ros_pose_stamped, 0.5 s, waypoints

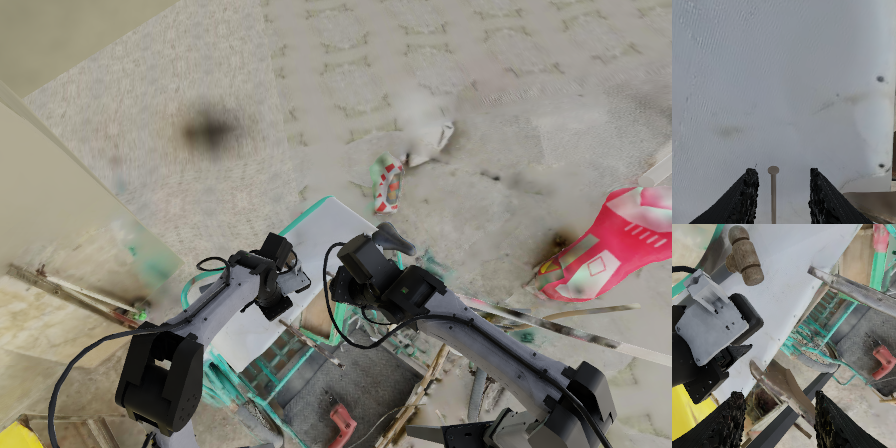R 313 -17 169, 34 42 -85, -18 -85 -49, 37. L 333 142 16, -1 -3 -100, -85 -52 2, 29. Camera 70 2 916, 47 -3 -88, -9 -100 -2
right_pose: {position: {x: 0.3127, y: -0.0171, z: 0.1687}, orientation: {x: -0.952, y: 0.130, z: -0.145, w: 0.238}}
right_gripper: {position: 0.0375}
left_pose: {position: {x: 0.3333, y: 0.1418, z: 0.0165}, orientation: {x: 0.873, y: -0.487, z: 0.004, w: 0.013}}
left_gripper: {position: 0.0286}

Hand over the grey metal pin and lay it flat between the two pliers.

right_gripper: {position: 0.0371}
left_pose: {position: {x: 0.3327, y: 0.1456, z: 0.0125}, orientation: {x: 0.873, y: -0.488, z: -0.007, w: 0.003}}
left_gripper: {position: 0.0000}
